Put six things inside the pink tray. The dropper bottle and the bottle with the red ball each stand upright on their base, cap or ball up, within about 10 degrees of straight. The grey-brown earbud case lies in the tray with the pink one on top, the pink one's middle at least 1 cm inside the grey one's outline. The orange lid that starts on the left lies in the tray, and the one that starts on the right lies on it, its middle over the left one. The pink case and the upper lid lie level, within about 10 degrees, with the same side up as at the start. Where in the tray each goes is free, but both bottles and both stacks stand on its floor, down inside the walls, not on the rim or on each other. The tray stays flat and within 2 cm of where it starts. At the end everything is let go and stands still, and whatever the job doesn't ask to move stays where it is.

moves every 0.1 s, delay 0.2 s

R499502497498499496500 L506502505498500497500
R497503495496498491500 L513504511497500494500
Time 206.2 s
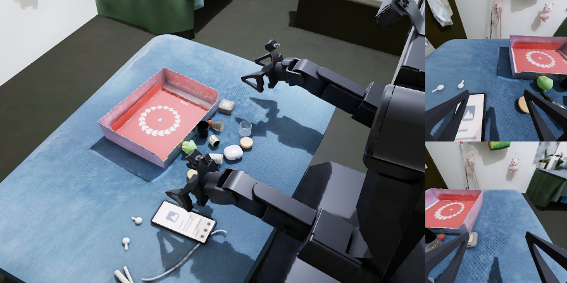C548 R529703514417532546548500588099e639705467 L477711411419540543546499589099e578705345

R491505486493497485500 L525505521494501489485
R484503478491495481500 L535507532492502484485
R477504470490494480480 L533504535494503485472
R476509466489495478480 L526502532495502487480
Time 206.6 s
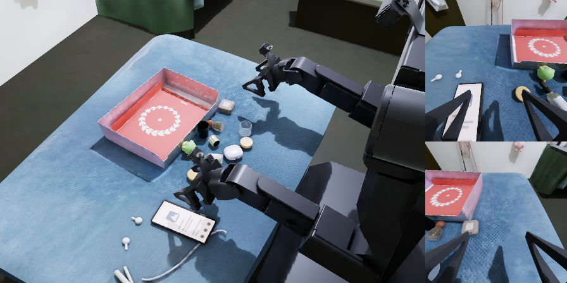C548 R529711510428558537545499589099e634705468 L485717414428560535545502589083e579706350

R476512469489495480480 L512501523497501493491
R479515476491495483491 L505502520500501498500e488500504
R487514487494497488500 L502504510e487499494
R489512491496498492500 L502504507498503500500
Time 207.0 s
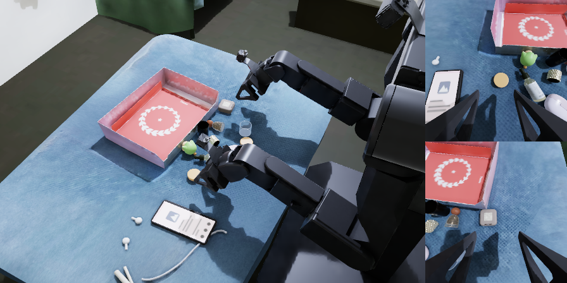C548 R522715498447582522539500592068e620705470 L492718422436570532544499590062e580707357

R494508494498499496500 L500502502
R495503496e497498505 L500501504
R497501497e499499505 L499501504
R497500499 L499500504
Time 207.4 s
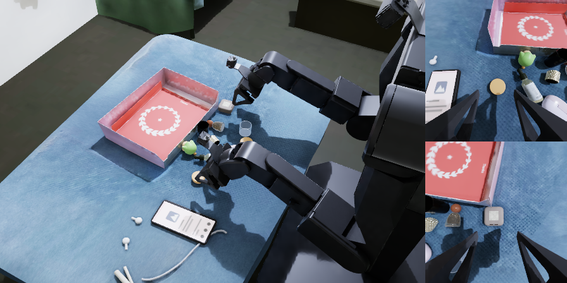C548 R520718496452586519538501593068e615704471 L493719423437571532545501589062e577706356

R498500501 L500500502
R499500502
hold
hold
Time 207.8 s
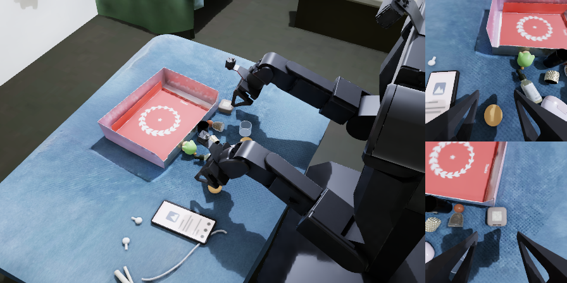C548 R519718495452586518537501593068e615704471 L493719424437571532546500589062e577706356

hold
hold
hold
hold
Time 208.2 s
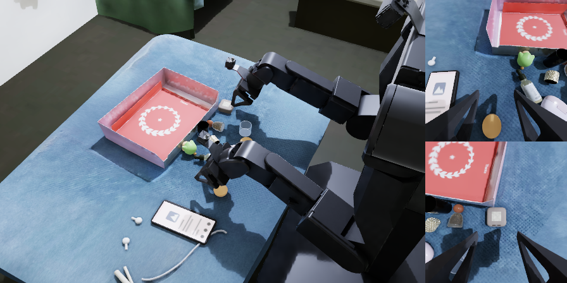C548 R519718496452586518537501593068e615704472 L493719424437571532546500589062e577706354

L505499496500505500500
L511498492500510500500
L520495475499517502500
L532494466500523501500
L530496459498520502500
L524495463499515503500
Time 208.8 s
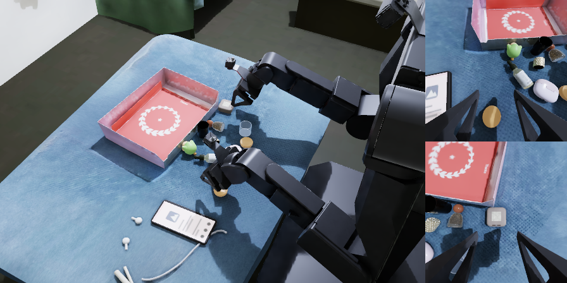C548 R519718496452586518537500593068e615704472 L502719419450572549568498573062e576703341

L515496479500508502500
L508501486499503501500
L502499495
L500498497
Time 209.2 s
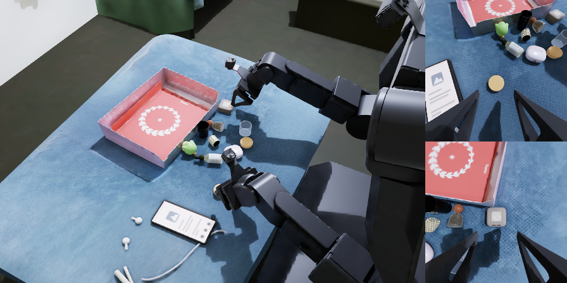C548 R519718496452586518537501593068e615704472 L509720410457572555579500561062e577697323

L499498496
L499498496
L499498496
L499498498
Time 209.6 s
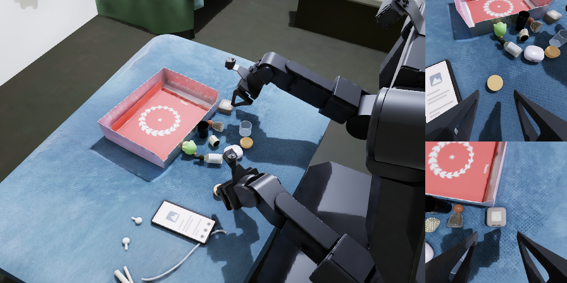C548 R519718496452586518537501593068e615704472 L509720410457571555579500561062e578697322

L499498499
hold
hold
hold
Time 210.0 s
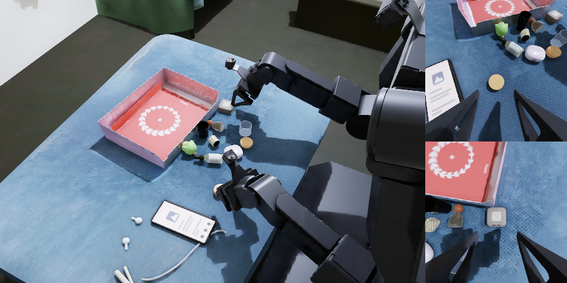C548 R519718496452586518537501593068e615704472 L509719409457571555579500562062e578696322

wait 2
L497507508
L493514516
L490522520
L490524525
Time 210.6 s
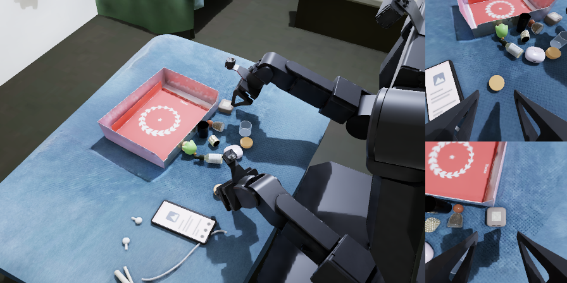C548 R519718496452586518537501593068e615704472 L508721410455571555578502562062e577697323

L494521519
L497517514
L498512506
L498509500
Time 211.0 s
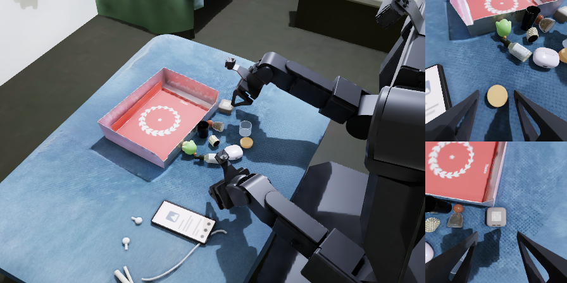C548 R519718496452586518537501593068e615704472 L504727415456571555578501562062e575699328

L499506500
L500504501
L500503501
L500503501
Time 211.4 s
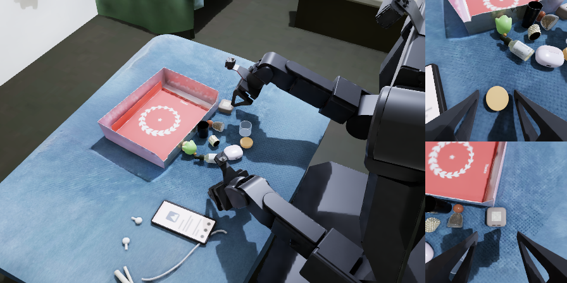C548 R519718496452586518537501593068e615704472 L504729416456571556579500562062e574699328

L500503502
L499503502
L500503501
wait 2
L499499502
hold
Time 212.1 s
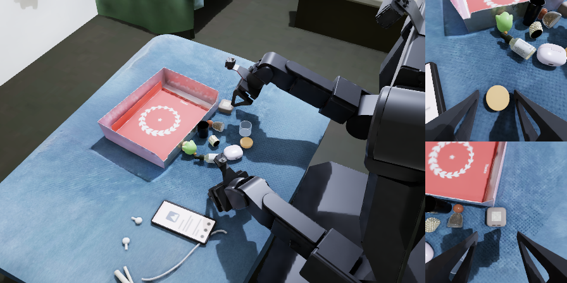C548 R519718496452586518537501593068e615704472 L504729415456571555579500562062e574699328

hold
hold
hold
L501501501500500500473
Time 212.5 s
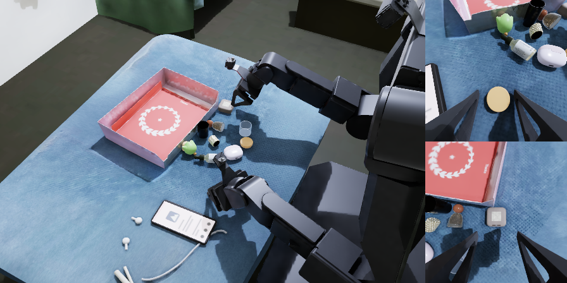C548 R519718496452586518537501593068e615704472 L503729416456571555579500562062e574699328

L501501500500500500473
L501501500500500500476
L501500500500500500490
L499490502500500500491
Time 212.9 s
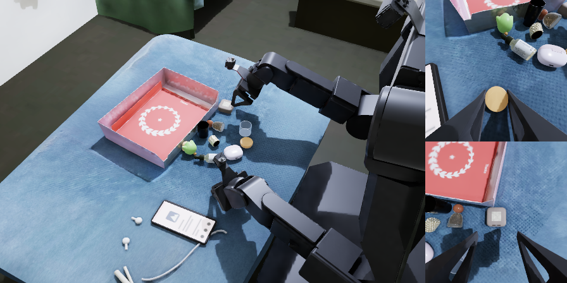C548 R519718496452586518537501593068e615704472 L504729416456571555579500562037e574699328

L496479503500500500491
L483468516497496495490
L470461527494492491490
L459458544494488488490
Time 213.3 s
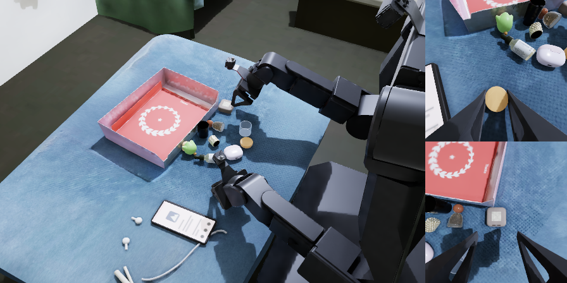C548 R519718496452586518537501593068e615704472 L502727414460578547577500564036e568700335

L459469543489484483490
L464484536488486486490
L470491531491489490490
L470498527489487492490
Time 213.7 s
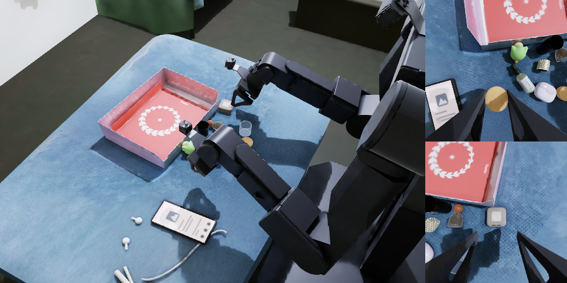C548 R519718496452586518537501593068e615704472 L486712430468590529561496579036e544697356

L452499515479488500490e391419511
L438493528486485508490
L447498544493484510490
L459516544500484513490
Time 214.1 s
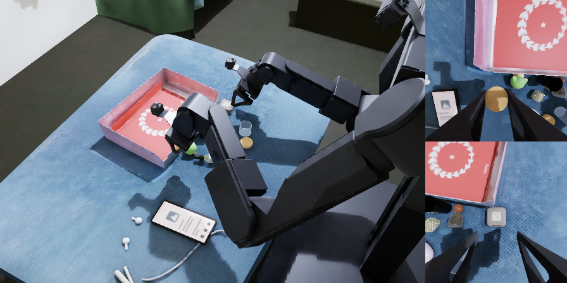C548 R519718496452586518537501593068e615704472 L468707441467594511542504591036e515679367

L454518537505484520490
L463520523507486518490
L471521517508489515490
L481524513507493509490
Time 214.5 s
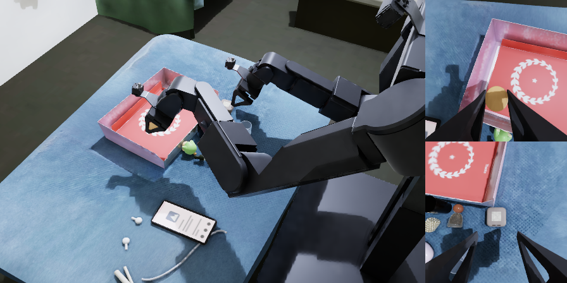C548 R519718496452586518537501593068e615704472 L450712458439579508521507597036e514674389

L488530509505494504490
L491529504503496501490
L496529502501498497490
L498523499
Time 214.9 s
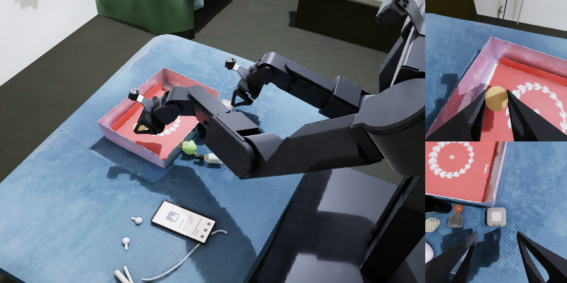C548 R519718496452586518537501593068e615704472 L443721464429570510515500599036e518674399

L501519499500498497490
L502510501
L502503502
L501499503
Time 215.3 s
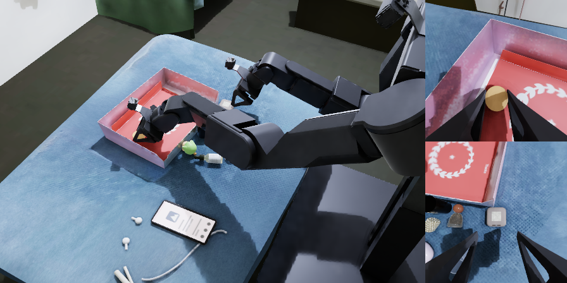C548 R519718496452586518537501593068e615704472 L442728463430571509514501599036e519672402

L501499503
L501499503501500499519
L501499503501500500519
L501499502501500500514
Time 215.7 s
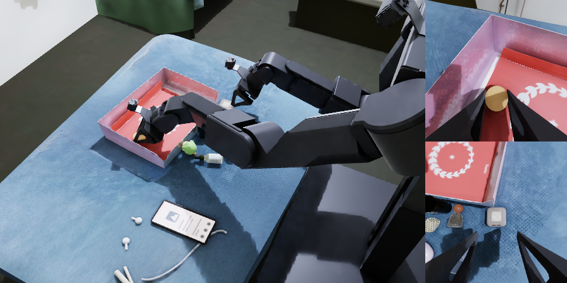C548 R519718496452586518537501593068e615704472 L442728463430571509514501599040e519672403

Le497497499
Le496496499
L497497498497501503500
L497499497
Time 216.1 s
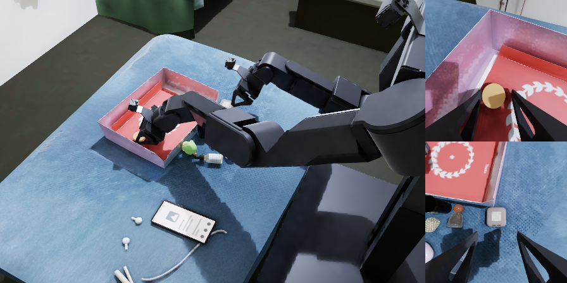C548 R519718496452586518537501593068e615704472 L443728465431572510514499599054e518671403

L498499498
L499500498
hold
L499501498
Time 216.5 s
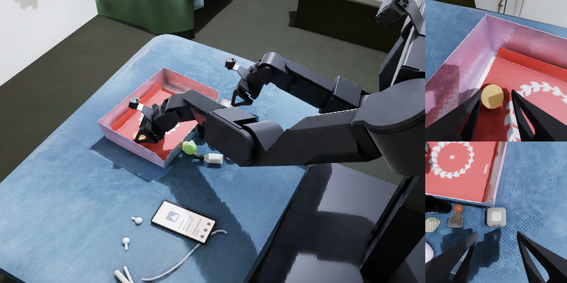C548 R519718496452586518537501593068e615704472 L443727465430571510514500599054e518671403

hold
hold
hold
hold
